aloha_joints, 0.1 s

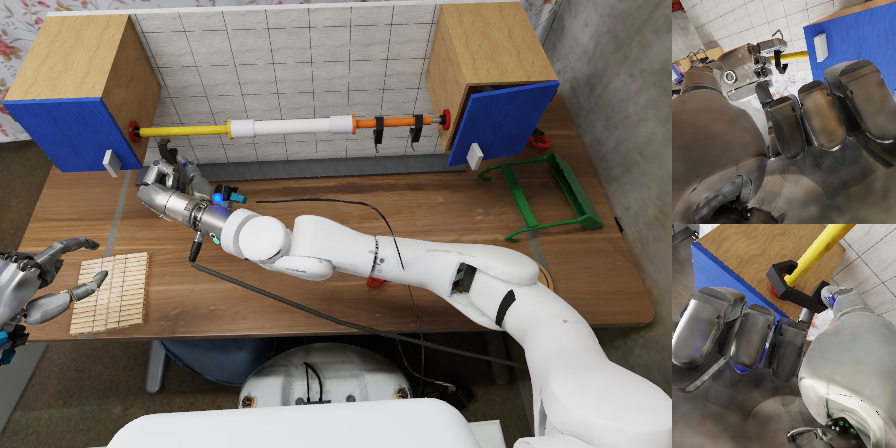R joints -8 -18 -77 -108 -144 21 17, 545 260 296, 98 16 8, 17 -98 -10, 10, tips -39 -156 236, -39 -175 237, -19 -147 138, 2 -149 134, 22 -156 126. L joints 101 41 -37 -94 47 -61 44, 345 356 286, 63 -61 -48, 69 16 71, 36, tips -73 145 226, -73 191 227, -35 155 128, -17 158 123, 1 165 116. Camera 19 -17 903, 52 -2 -85, -5 -100 0
[1.760, 0.715, -0.645, -1.644, 0.815, -1.056, 0.774, 0.38, -0.073, 0.145, 0.226, -0.073, 0.191, 0.227, -0.035, 0.155, 0.128, -0.017, 0.158, 0.123, 0.001, 0.165, 0.116, -0.146, -0.320, -1.342, -1.882, -2.516, 0.370, 0.289, 0.10, -0.039, -0.156, 0.236, -0.039, -0.175, 0.237, -0.019, -0.147, 0.138, 0.002, -0.149, 0.134, 0.022, -0.156, 0.126]

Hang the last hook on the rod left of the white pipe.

[1.760, 0.715, -0.645, -1.644, 0.815, -1.056, 0.774, 0.40, -0.073, 0.146, 0.226, -0.073, 0.191, 0.227, -0.035, 0.155, 0.128, -0.017, 0.158, 0.123, 0.001, 0.165, 0.116, -0.136, -0.308, -1.336, -1.853, -2.511, 0.363, 0.273, 0.00, -0.040, -0.155, 0.236, -0.039, -0.174, 0.237, -0.019, -0.147, 0.138, 0.002, -0.150, 0.134, 0.022, -0.156, 0.126]
